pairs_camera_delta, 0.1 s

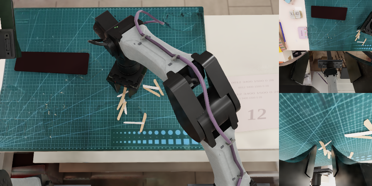R -41 -9 888, 2 35 94, 91 39 -16, 35. L -281 -81 608, 2 -13 99, 100 -3 -2, 87. Camera 850, -1 -33 -94

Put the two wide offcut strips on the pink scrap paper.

R: position x=-1 y=+1 z=+5 rotation rx=+0.4 ry=-0.2 rz=-0.4 grip=-12 | L: position x=+0 y=+0 z=+0
